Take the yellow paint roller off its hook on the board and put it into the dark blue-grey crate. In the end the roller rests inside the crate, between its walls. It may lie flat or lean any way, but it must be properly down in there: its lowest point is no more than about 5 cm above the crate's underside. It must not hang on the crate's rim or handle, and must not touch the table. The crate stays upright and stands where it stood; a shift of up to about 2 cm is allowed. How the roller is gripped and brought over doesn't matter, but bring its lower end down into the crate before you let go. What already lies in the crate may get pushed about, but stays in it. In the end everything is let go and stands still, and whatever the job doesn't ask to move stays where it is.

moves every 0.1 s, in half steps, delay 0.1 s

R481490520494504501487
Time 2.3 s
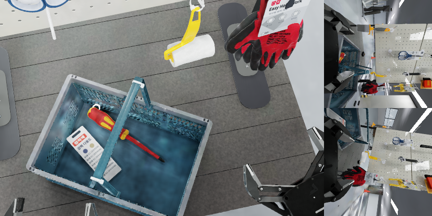C571 R539647289452490587587485546107e592641162 L456661272508491599600501492107e465643138

R460480539486508502487
R447464547485508504490e496514554
R466472529494504503500e526506548
R464474527494500501486
R456478538486506502486
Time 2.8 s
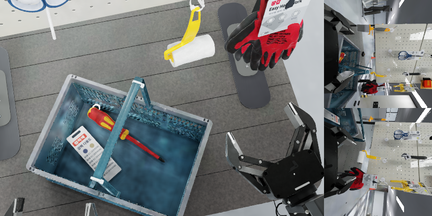C571 R532644298458499591590491542093e591643171 L456661272508491599600501492107e465643138

R447462549487508504490e478512574
R466472529494504503500e510504560
R466474529494502501487
R456478540488506502487
R449464545487506504490e467502578
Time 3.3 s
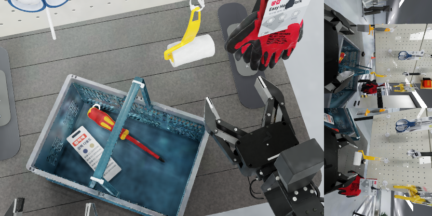C571 R522639307463510593593497537074e587645184 L456661272508491599600501492107e465643138

R466474529492504503500e497494566
R474478525496502499486
R472488524492502501486
R475484523494504501490
R479486519496504501500e505490547
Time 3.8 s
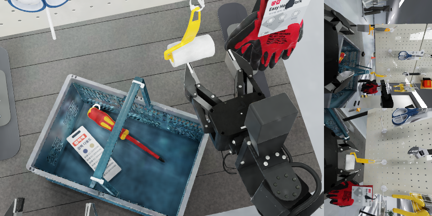C571 R515634315467517593594502533056e581645197 L456661272508491599600501492107e465643138

R482490516496502501500e518486547
R488490514
R486494510496500499500
R489496509
R488492510498502502500e512488532
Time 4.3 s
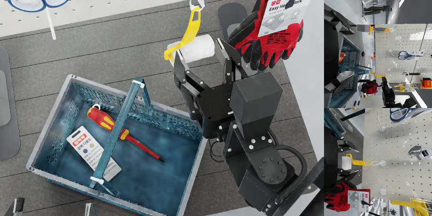C571 R511633318469520593595503531055e581643205 L456661272508491599600501492107e465643138

R490494511496502501500e517486537
R495494507
R496496501
hold
hold
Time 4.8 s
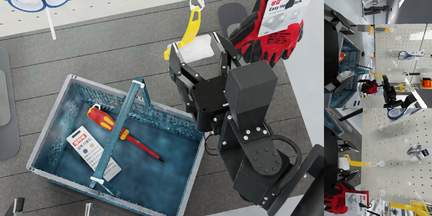C571 R509631319469522593595505530055e582641210 L456661272508491599600501492107e465643138

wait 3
R499506518500502500494
R500508532500504500494
R499504534502504500495
R497500520e514486526
R498502514500500500493e520486527
R501502518500500498493
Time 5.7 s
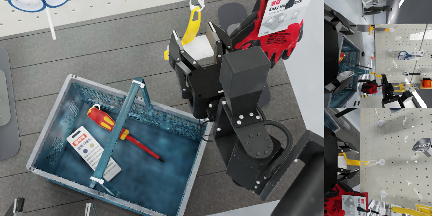C571 R509633325472522593596505528048e582640214 L456661272508491599600501492107e465643138

R497500518500502500495
R498500516
R498500514e509488519
R498502514e515486522
R500500514
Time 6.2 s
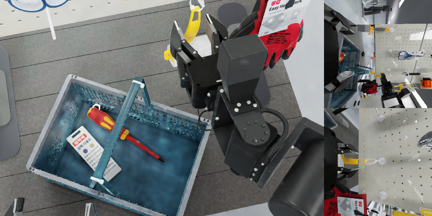C571 R509634329472522594596505527043e583637218 L456661272508491599600501492107e465643138

R499500508502502500460
R499498504500502500460
R498500500500500500470
R496500497500498502481
R496500497500498502481
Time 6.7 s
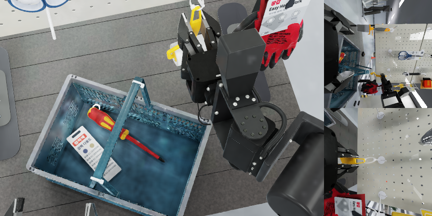C571 R510634331473521594596504526020e583636220 L456661272508491599600501492107e465643138

R498502498500500500481
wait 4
R500488498
R501474496
R504466484
R510464473
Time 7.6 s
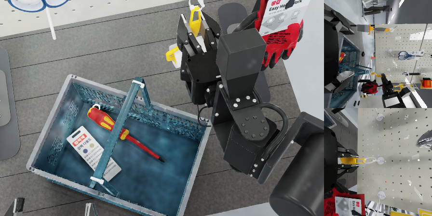C571 R509631329473522594596504527020e584636220 L456661272508491599600501492107e465643138

R516476460e534500489
R519482450e539502481
R506498440496504499490
R493512434492508501490
R489512448492506503490
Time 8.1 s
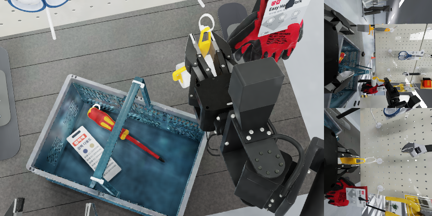C571 R512628317476524594597505524020e588638216 L456661272508491599600501492107e465643138

R479518451488506502490
R473526450486512502490
R461530444483512504490e465510487
R477520464490508501490e490500503
R478516469492508501490
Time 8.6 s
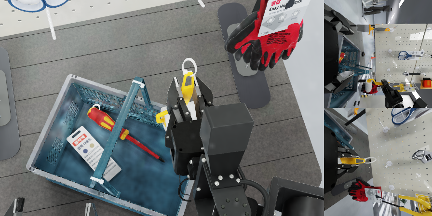C571 R505635303483535592599509515020e581642209 L456661272508491599600501492107e465643138

R474522458486512502490
R463530448484510502490
R476522466490508501490e486500502
R482518473490508501490e495496509
R485512478492508499490
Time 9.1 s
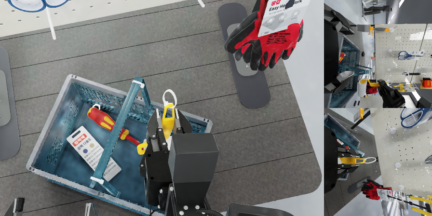C571 R499641293491545589599511504020e574643206 L456661272508491599600501492107e465643138

R481510477494504501490
R486512482494504501490
R492512485494506501490
R491508489496504501490e499498508
R493506491498504500490e504496513
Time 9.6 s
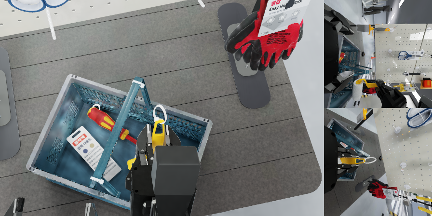C571 R495644288494551586599512499020e570643205 L456661272508491599600501492107e465643138

R497502494498504498490
R493504491
R493504493498502502490
R497504495
hold
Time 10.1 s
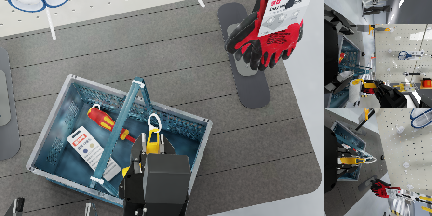C571 R494645285496553585599512497020e569643206 L456661272508491599600501492107e465643138

hold
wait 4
R503528506494502499490
R505560511490504501490
R505568511488506500490
R505568511486506500490
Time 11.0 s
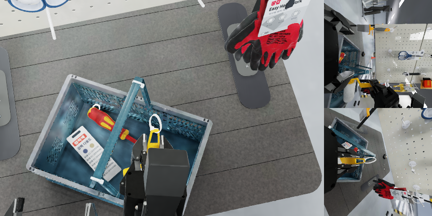C571 R494652287498556583599512494020e569643205 L456661272508491599600501492107e465643138

R504570513486506502490e503498510
R507568511486506502490e506496515
R506564513484506500490
R502568512478508501490
R504556515479508503490
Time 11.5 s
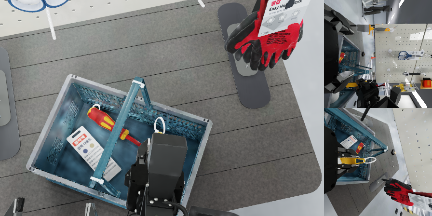C571 R495670289502568573598512487020e568643206 L456661272508491599600501492107e465643138

R506548515483508504490e498490528
R504546513484508502490e503488535
R506540513486504498490
R503530510490504501490
R501520508494504501490
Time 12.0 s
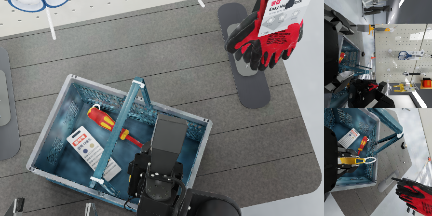C571 R496683291505579561597511479020e566641211 L456661272508491599600501492107e465643138

R499516504e509492523
R499514504498500502490e516490527
R503514506
R499512504
R500514502498500500490
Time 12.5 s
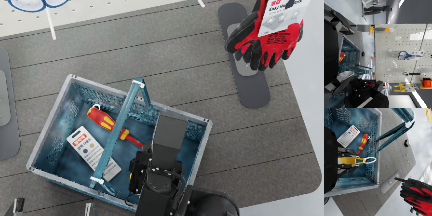C571 R496688292505581559597511477020e567640214 L456661272508491599600501492107e465643138

R500514502e507492519
R500510502e511490524
R503502505
hold
hold
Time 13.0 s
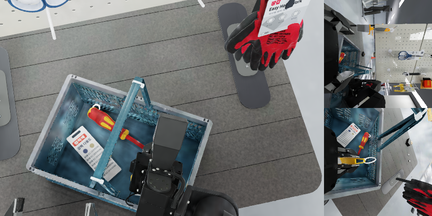C571 R496690292505581558597510477020e568639216 L456661272508491599600501492107e465643138

hold
hold
R500498502500502500519
R500500502500502500519
R498500500500500500516
R500500500500500500505
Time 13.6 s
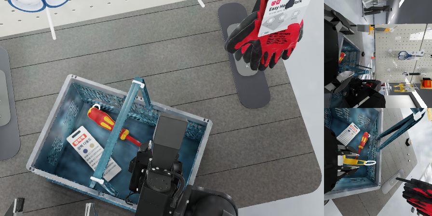C571 R496690292506581558597510477035e568639217 L456661272508491599600501492107e465643138

hold
hold
hold
R497464477502498500500
R496428455506498499500
R494420455518492499500
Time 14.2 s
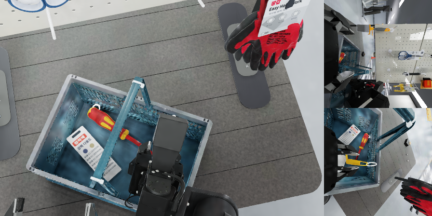C571 R496685290506580559597510477037e570639216 L456661272508491599600501492107e465643138

R499424465531486498500
R502430470533484497500
R502434472533486495500
R502434474533486495500
R500434474533486497500
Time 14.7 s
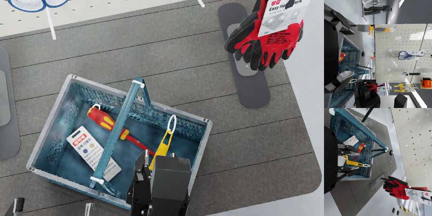C571 R496665283500560580599511491037e578640213 L456661272508491599600501492107e465643138

R500462484518492499500
R499492492e502504488
Re498506488
R500502498
hold
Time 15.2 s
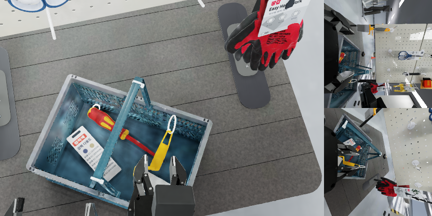C571 R496658280497551586599511497037e582640212 L456661272508491599600501492107e465643138

hold
hold
hold
hold
hold
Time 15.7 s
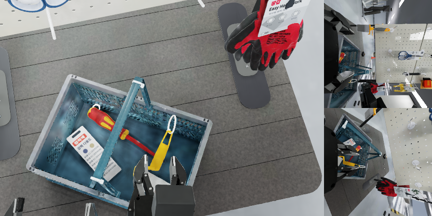C571 R496658280497551586599511497037e582641212 L456661272508491599600501492107e465643138

hold
hold
hold
hold
hold
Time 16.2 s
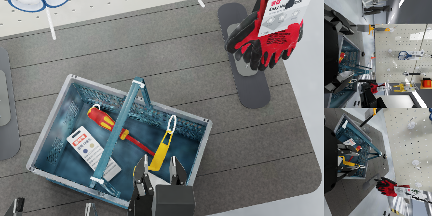C571 R496658280497551586599511497037e581641212 L456661272508491599600501492107e465643138

hold
hold
hold
hold
hold
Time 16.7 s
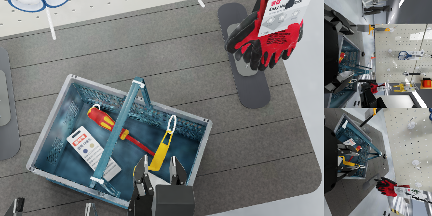C571 R496658280497551586599511497037e581641212 L456661272508491599600501492107e465643138

done
